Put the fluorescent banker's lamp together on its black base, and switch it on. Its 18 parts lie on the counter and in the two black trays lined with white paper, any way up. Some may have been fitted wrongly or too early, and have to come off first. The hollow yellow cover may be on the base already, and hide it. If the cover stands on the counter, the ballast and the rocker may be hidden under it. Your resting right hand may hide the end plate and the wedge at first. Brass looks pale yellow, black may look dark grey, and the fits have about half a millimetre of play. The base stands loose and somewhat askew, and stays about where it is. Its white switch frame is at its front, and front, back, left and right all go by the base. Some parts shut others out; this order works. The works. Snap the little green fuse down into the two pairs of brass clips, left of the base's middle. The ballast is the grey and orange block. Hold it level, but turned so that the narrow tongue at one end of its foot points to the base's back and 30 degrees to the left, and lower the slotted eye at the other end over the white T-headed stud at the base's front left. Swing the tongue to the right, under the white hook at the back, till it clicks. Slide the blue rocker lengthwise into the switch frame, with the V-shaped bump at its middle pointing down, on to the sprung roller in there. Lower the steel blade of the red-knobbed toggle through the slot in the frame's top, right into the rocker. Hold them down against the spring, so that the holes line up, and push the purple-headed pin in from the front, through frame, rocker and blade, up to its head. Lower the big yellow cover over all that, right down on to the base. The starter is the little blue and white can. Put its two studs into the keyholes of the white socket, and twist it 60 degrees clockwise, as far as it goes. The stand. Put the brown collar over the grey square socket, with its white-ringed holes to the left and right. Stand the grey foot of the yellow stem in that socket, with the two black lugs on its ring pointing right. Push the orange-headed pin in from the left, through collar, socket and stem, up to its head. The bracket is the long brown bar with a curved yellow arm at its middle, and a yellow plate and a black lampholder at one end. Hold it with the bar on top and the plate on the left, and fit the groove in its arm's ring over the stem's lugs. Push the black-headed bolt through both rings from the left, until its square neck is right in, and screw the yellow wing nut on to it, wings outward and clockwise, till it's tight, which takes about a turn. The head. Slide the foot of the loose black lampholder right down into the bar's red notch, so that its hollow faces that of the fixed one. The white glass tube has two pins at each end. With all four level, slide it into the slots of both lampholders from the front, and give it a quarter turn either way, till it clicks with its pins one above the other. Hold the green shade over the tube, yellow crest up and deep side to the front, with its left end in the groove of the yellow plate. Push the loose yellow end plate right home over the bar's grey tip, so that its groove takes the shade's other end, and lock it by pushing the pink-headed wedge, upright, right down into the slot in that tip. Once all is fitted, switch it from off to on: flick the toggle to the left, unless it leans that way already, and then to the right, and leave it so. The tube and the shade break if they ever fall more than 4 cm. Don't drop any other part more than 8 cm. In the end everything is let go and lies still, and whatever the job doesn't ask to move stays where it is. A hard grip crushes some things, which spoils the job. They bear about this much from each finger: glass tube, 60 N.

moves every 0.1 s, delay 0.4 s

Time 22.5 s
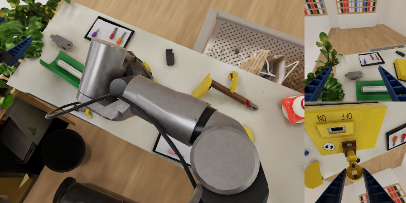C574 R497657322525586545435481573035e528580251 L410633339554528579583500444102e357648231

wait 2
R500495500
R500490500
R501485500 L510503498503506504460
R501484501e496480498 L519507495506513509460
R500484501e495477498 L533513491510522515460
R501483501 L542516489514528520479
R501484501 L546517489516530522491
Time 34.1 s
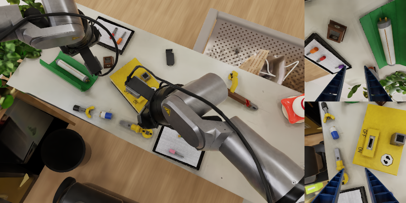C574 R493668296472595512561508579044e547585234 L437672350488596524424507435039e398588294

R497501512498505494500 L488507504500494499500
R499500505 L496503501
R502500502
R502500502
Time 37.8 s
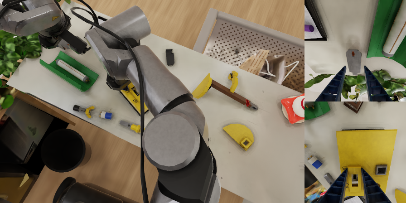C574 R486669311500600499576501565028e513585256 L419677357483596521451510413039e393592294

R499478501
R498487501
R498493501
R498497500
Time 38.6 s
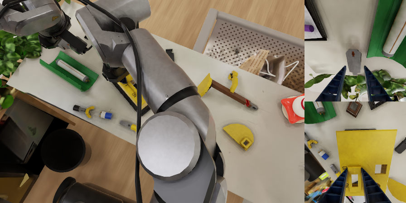C574 R486656312500600499576501565028e513577255 L419677357483596521451510413039e393592294

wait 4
R508495492500499501490
R517490484500498501490
R535488475500497502490
R545488468501495503490
R554492464501494503490e557482461
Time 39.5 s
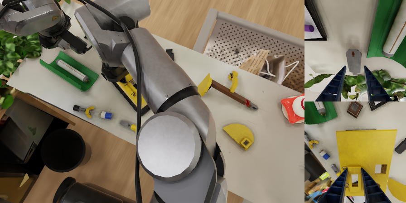C574 R486655310499600499575501566028e517575253 L419677357483596521451510413039e393592294

R555496462501494503490e551486457
R558500461500495502490
R557503460500495501490
R556507459501495501490
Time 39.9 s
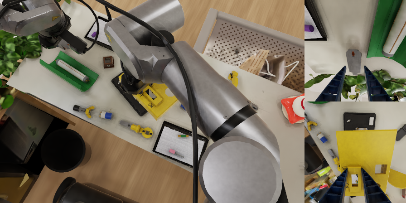C574 R503650299495600500570504571028e535570243 L419677357483596521451510413039e393592294

R556508459501495501490
R555509458500496500490
R554510457500496500490
R552512456500496500490
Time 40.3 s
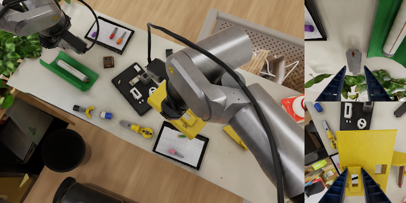C574 R525650284493600501563504577028e552567225 L419677357483596521451510413039e393592294

R553514455500496499490
R551515455500495499490
R550516454500496498490
R550518454499496498490
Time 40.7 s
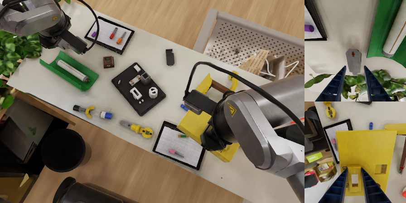C574 R548653267492600501557503582028e562568205 L419677357483596521451510413039e393592294

R549519453499495498490
R549522456499495497490
R547524457498496496490
R536527469498497497490
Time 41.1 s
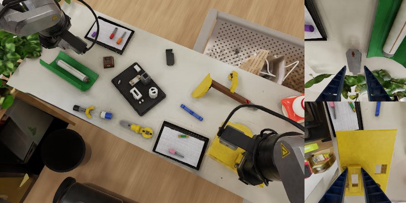C574 R568659250495600502549501587028e565570188 L419677357483596521451510413039e393592294

R526529479498498498490
R512526490
R503522495
R499513498
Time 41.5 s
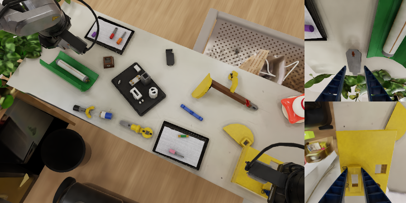C574 R586668236499600501542499591028e565571180 L419677357483596521451510413039e393592294

R500506497
R500502499
hold
hold
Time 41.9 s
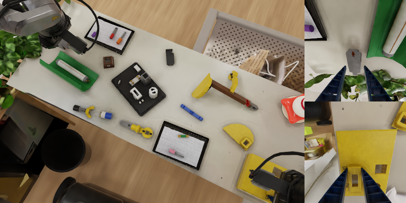C574 R589676234500600500541500591028e565572182 L419677357483596521451510413039e393592294

hold
hold
hold
R500500499500500500514
R500500500500500500513
R500500500500500500511
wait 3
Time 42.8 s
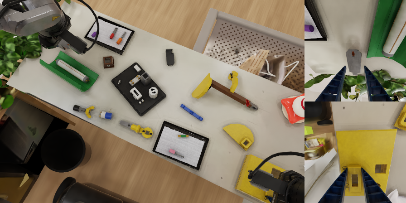C574 R589676234500600500541500591038e565573182 L419677357483596521451510413039e393592294

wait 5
R500488500
R500476500
R495475507501499500500
R489481512501497500500
R472492522501494500483
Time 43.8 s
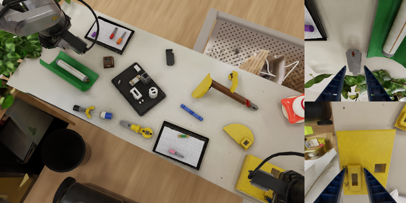C574 R589675233500600499541502591039e565572181 L419677357483596521451510413039e393592294

R459501531501491499483
R447507538500488500489
R443508541500487501500
R441508542501487501500e503514536
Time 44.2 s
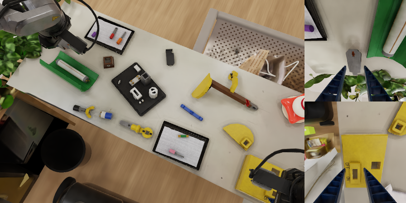C574 R584668236500600499539501592033e565571182 L419677357483596521451510413039e393592294

R441507541501487500500e501518539
R440510538500487501500
R440510539500487501500
R445508538500488500500
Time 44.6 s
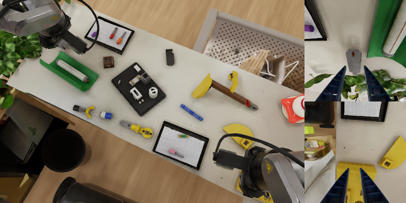C574 R563671252501600500524500597023e565573194 L419677357483596521451510413039e393592294

R450506536500489500500
R464504526501492500500
R476502518501495500500
R489501509
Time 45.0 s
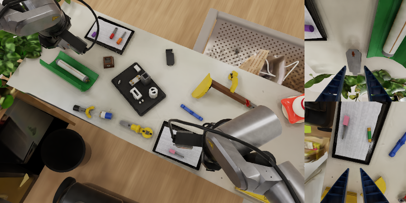C574 R539675266500600499507501600023e563579210 L419677357483596521451510413039e393592294

R496499505
R500499502
R499499501
R499499501
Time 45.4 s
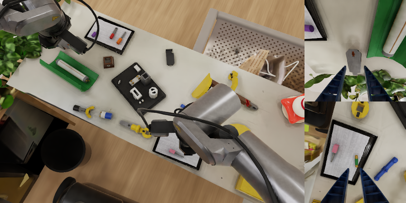C574 R528677274500600499499501600023e559582221 L419677357483596521451510413039e393592294

R499499501
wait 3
R500510500
R499521500
R500524498
R500521497
R501512498
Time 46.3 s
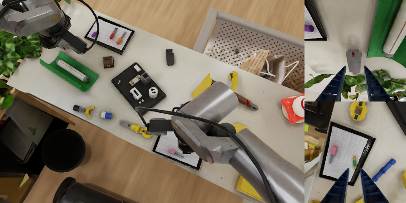C574 R528677275500600500499500600023e558583223 L419677357483596521451510413039e393592294

R501506497
R501502499500499500477
R501502499500499500477
R501501498499500500489
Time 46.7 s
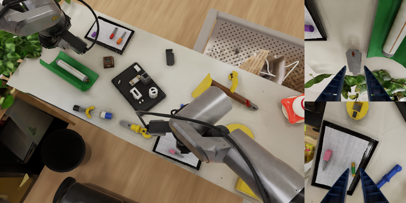C574 R528685275500600500499500600023e558586224 L419677357483596521451510413039e393592294

R501501498499500500494
R500501499500500500494
R500501499500500500494
hold
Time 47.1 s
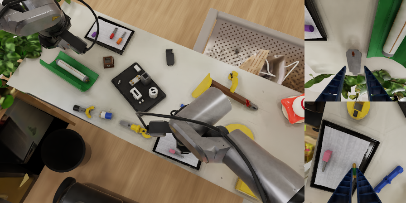C574 R528685275500600500499500600007e558586224 L419677357483596521451510413039e393592294

hold
hold
hold
R499490501500499500493
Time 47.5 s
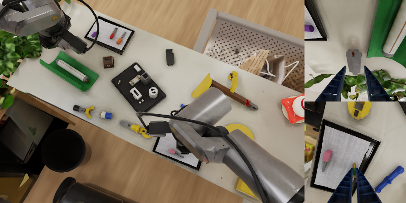C574 R528685274500600500498500600007e558586224 L419677357483596521451510413039e393592294

R499479503500498500493
R492470522505490501493
R486468537508482503493
R480464549510476504493
R477462556512473504493
R475461558513473504493
R475461556512473504493
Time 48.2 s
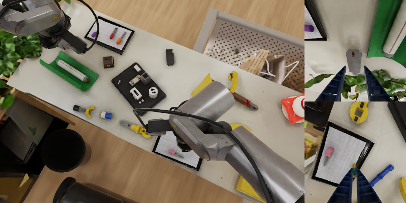C574 R525676280498600503484497599007e557583225 L419677357483596521451510413039e393592294

R479463545509479503493
R483464534507486503493
R486452522504492502493
R487438515502497501493
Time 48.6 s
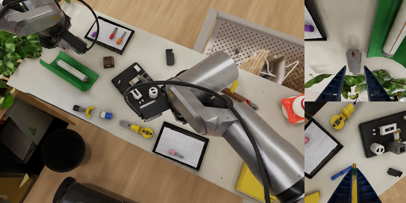C574 R516662301488598515447481582007e552581231 L419677357483596521451510413039e393592294

R485429513
R484429512
R480442513
R477455514
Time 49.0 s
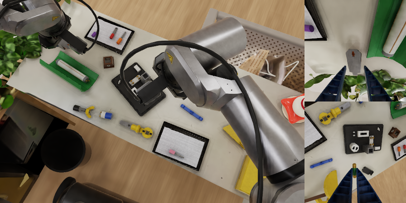C574 R511645310483597517437476574007e547576236 L419677357483596521451510413039e393592294

R475481513
R475499513
R476529511e488502510
R477548511e491510510
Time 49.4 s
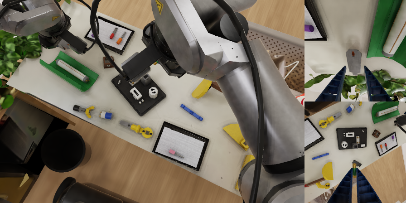C574 R504623314483597518437475574007e539568240 L419677357483596521451510413039e393592294

R483562507
R485566506
R488570503
R489570502
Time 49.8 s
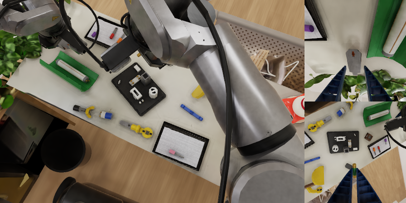C574 R494631319482596520437474573007e534569245 L419677357483596521451510413039e393592294

R490565501
R492559501
R494542501e494530504
R495528500e496524502
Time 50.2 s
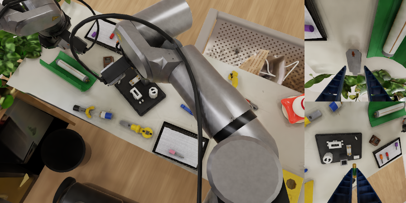C574 R489658321483596520437474573007e531580249 L419677357483596521451510413039e393592294

R494511501
R497503501
R498498503
R498498503
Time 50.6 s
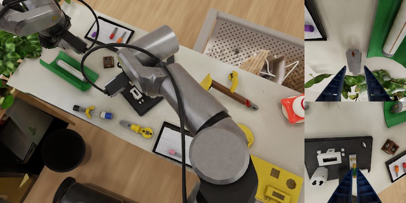C574 R488677321483597519437475573007e529591251 L419677357483596521451510413039e393592294

R498497502
R498497502
R499498501
hold
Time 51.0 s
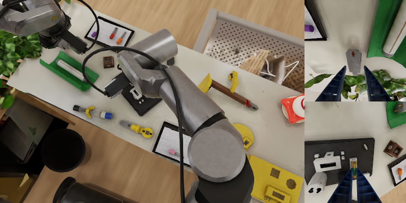C574 R487678321483597518437475574007e528593251 L419677357483596521451510413039e393592294

hold
R500503501
R501508501
R501510500
R500509498
R500508498
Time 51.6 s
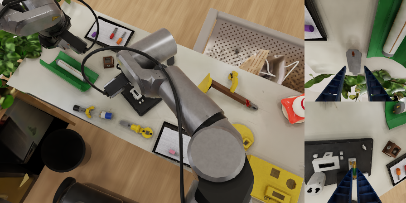C574 R487678322483597519437474573007e528593251 L419677357483596521451510413039e393592294

R501510497
R501509497
R501509497
R501509497
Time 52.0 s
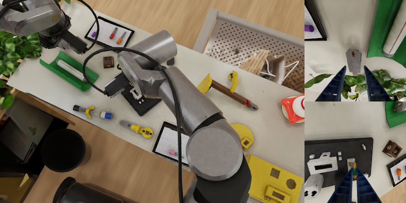C574 R487679323482596520437473573007e528594251 L419677357483596521451510413039e393592294

R501509497
R501509497
R501509497
R501509497
R501509497
R501509497
R501509497
R501509497
R501509497
R501509497
R501506498
R500502499
R500500499
R500498500501500500493
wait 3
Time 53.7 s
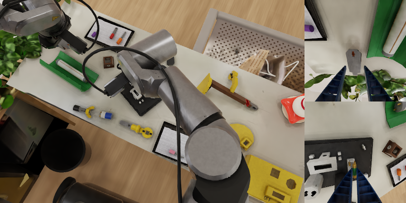C574 R487679323483597519437474573007e527594251 L419677357483596521451510413039e393592294

hold
hold
hold
hold
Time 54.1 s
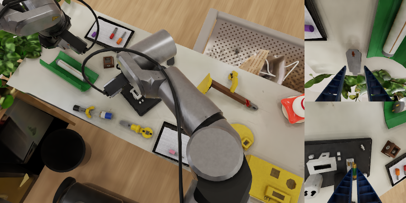C574 R487679323482596520437473573007e528594251 L419677357483596521451510413039e393592294

R501500498
R501500497499500500493
R501500498
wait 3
R499502500
R499504500
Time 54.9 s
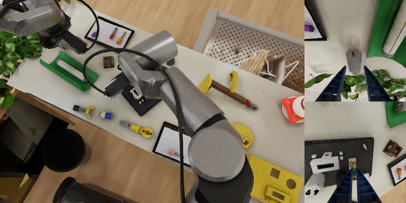C574 R487679322483596520437474573007e528594251 L419677357483596521451510413039e393592294

R499506499
R499507499
R500508499
R500507499
R500504500
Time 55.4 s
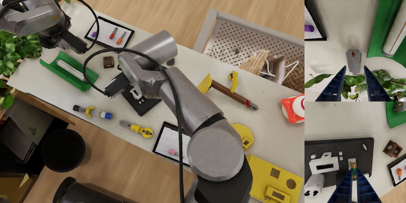C574 R487679322482596520437473573007e528594251 L419677357483596521451510413039e393592294

R500503500
R500503500
R500503500
R500503500
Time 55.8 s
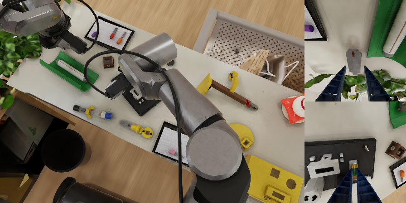C574 R487681322482596519437474573007e528595251 L419677357483596521451510413039e393592294

R500503500
R500503500
R500503500
R500502499
R500503499
R500503500
R500503499
R500503499
R500502499500500500514
R500502499500500500512
R500502499500500500509
R501502499
R501502499
R501502499
R501502499
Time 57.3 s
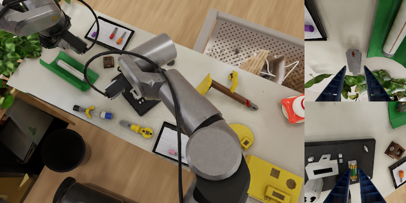C574 R487681322482596520437473573017e528595251 L419677357483596521451510413039e393592294

R501502499
R501502499
R501502499
R501502499
R501502499
R501502499
R501502499
R501502499
R501502499
R501502499
R501502499
R501502499
R501502499 L499510502
R501502499 L498521503
R501502499 L498524502
R501502499 L498520502
R501502499 L499511501
R501502499 L499505500
R501502499
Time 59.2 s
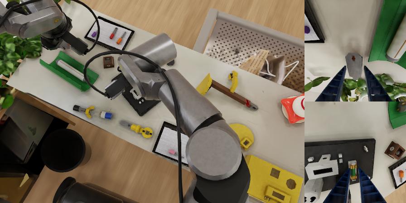C574 R487681322482596520437473573017e528595251 L418683358483596521452510413039e395595294

R501502499
R501502499 L501501499500500500462
R501502499 L501501499500500500462
R501502499 L500501500500500500467
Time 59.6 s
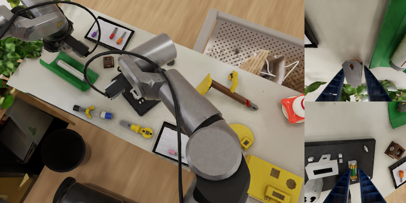C574 R487681322482596520437473573017e528595251 L418686358483596521452510413039e396597294

R501502499 L500500500500500500467
R501502499 L501500499500500500467
R501502499 L501501499
R501502499 L500500500
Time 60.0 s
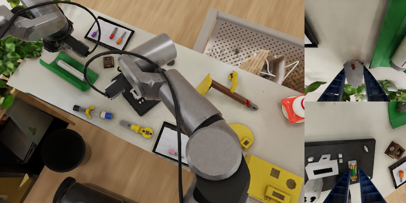C574 R487681322482596520437473573017e528595251 L418686359482596521452511413034e396597294

R501502499 L500500500
R501502499
R501502499
R501502499
R501502499
R501502499
R501502499
R501502499
R501502499
R501502499
R501502499
R501502499 L500501499500500500514
R501502499 L500501499500500500505
R501502499
R501502499
R501502499 L500490498
R501502499 L502481497
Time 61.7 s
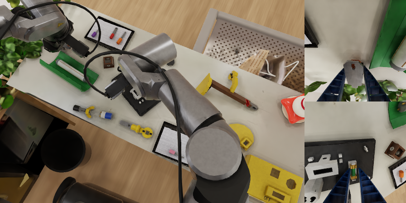C574 R487681322482596520437473573017e528595251 L418686359483596522451511413042e396597294

R501502499 L504475499
R501502499 L505477499
R501502499 L503485500
R501502499 L501493501
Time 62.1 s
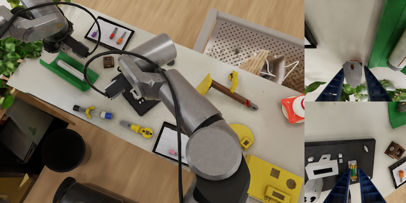C574 R487681322482596520437473573017e528595251 L418683357482596521452510413039e395595294

R501502499 L500497501
R501502499 L501498501
R501502499 L501498501
R501502499 L501498501
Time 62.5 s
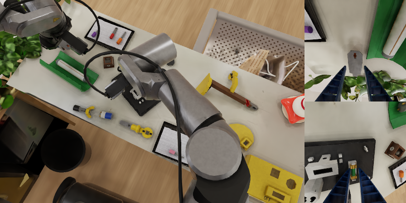C574 R487681322482596520437473573017e528595251 L419678357482596521452510413039e393592294

R501502499 L501498501
R501502499
R501502499
R501502499
R501502499
R501502499
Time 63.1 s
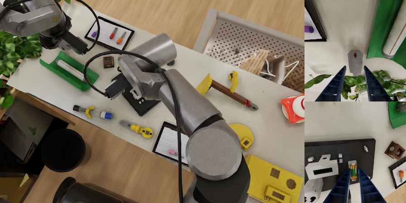C574 R487681322482596520437473573017e528595251 L419678357482596521452510413039e394592294

R501502499
R501502499 L498510501497502501507
R501502499 L497520502495503503507
R501502499 L496524500496502502505
R501502499 L496521499
R501502499 L496512500
R501502499 L498505499
R501502499 L499502500500500501460
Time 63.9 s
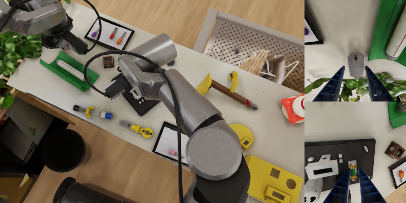C574 R487681322482596520437473573017e528595251 L419683358481597518449506414046e398595294

R501502499 L499502500500500501460
R501502499 L499501499500501501468
R501502499 L499501499500501500468
R501502499 L499501500500500500468
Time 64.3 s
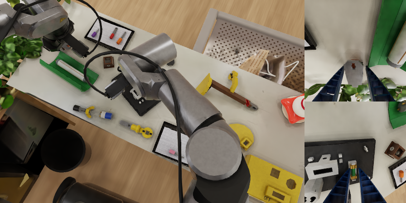C574 R487681322482596520437473573017e528595251 L418686358481597517449506414033e399598294

R501502499 L499501500
R501502499
R501502499
R501502499
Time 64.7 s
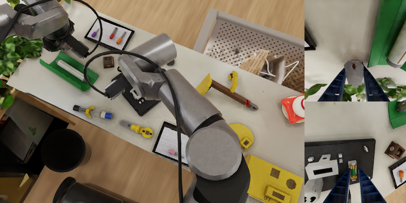C574 R487681322482596520437473573017e528595251 L418686358481597518449506414033e399598294

R501502499
R501502499
R501502499
R501502499
R501502499
R501502499
R501502499
R501502499
R501502499
R501502499 L501490498499499499490
R501502499 L501479496498498498490
R501502499 L507467486492492489490
R501502499 L513462474485486481490
R501502499 L516462467481480476490
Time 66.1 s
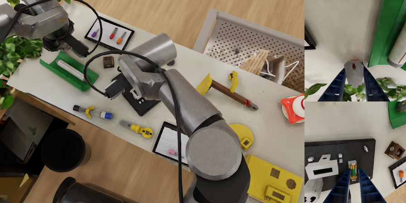C574 R487681322482596520437473573017e528595251 L418685357481597516449504414033e397596294

R501502499 L518465464479476474490
R501502499 L516467465477473475490
R501502499 L515467467476472476490
R503490496 L514464472477471477490
